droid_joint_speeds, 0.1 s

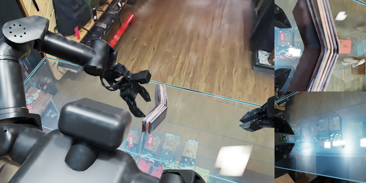R joints 0 -130 14 -95 117 15 -74, 384 -402 173, -1 44 -90, -100 -2 0, 19. L joints 54 147 51 -115 93 25 -15, 404 -26 25, 4 -57 -82, -100 -10 1, 86. Camera -121 -193 852, 57 23 -78, 38 -93 0

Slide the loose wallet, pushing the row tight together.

[0.00, 0.00, 0.00, 0.00, 0.00, 0.00, 0.00, 0.81, -0.52, -0.16, 0.14, -0.06, 0.25, 0.34, -0.37, 0.17]
